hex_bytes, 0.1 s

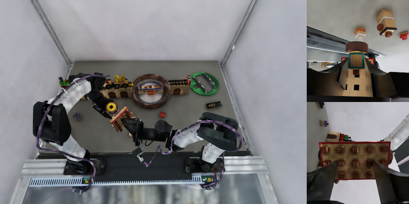R -121 710 331, -100 -1 9, 0 -99 -17, 78. L -188 765 403, 37 91 -18, 64 -11 76, 32. Camera 902, 1 84 54, 100 -2 0

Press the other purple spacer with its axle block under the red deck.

7F18147FE7EE7D57F68FB82280B8027F283C809FFF
